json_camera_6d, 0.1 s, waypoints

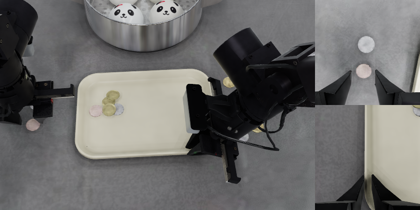R 58 71 669, -52 49 70, -5 -84 55, 10. L -215 25 699, 0 48 88, 100 -8 4, 33. Camera 620, 0 -55 -84
{"right": {"position": [0.058, 0.071, 0.669], "rotation": [-0.853, -0.246, -0.460, -0.054, -0.835, 0.547], "gripper": 0.010}, "left": {"position": [-0.215, 0.025, 0.699], "rotation": [-0.085, -0.874, 0.478, 0.996, -0.076, 0.038], "gripper": 0.033}}

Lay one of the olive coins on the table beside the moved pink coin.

{"right": {"position": [0.058, 0.071, 0.669], "rotation": [-0.854, -0.248, -0.457, -0.053, -0.833, 0.551], "gripper": 0.003}, "left": {"position": [-0.185, -0.002, 0.676], "rotation": [0.016, -0.878, 0.478, 0.999, 0.000, -0.033], "gripper": 0.032}}
